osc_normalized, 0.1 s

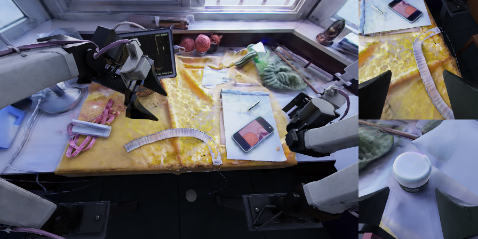R 337 -521 30, 63 -74 -23, -76 -65 1, 81. L 292 47 171, -27 -90 -33, -96 28 1, 87. Camera 55 4 547, 44 -3 -90, -4 -100 2

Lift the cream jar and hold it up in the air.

[0.028, -0.043, -0.017, 0.000, 0.000, 0.000, -0.86, 0.000, 0.000, 0.000, 0.000, 0.000, 0.000, -1.00]
